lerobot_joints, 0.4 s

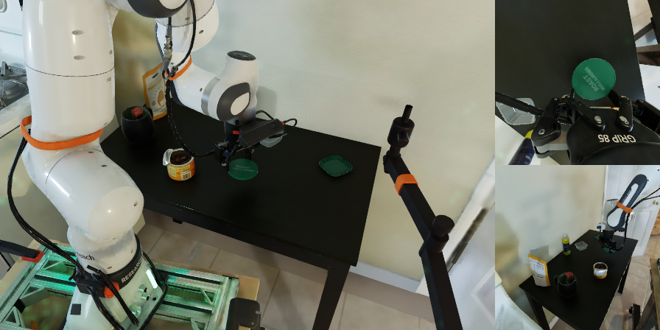R joints -30 13 9 -144 0 157 -73, 429 -157 65, -2 3 -100, -77 63 3, 81. Camera -369 -355 792, 73 15 -66, 21 -98 1
{"j1.pos": -30.4, "j2.pos": 13.1, "j3.pos": 9.5, "j4.pos": -144.3, "j5.pos": 0.4, "j6.pos": 156.5, "j7.pos": -73.1, "grip.pos": 92}

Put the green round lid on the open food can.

{"j1.pos": -18.2, "j2.pos": 6.1, "j3.pos": 15.9, "j4.pos": -149.4, "j5.pos": -2.1, "j6.pos": 156.1, "j7.pos": -50.8, "grip.pos": 46}
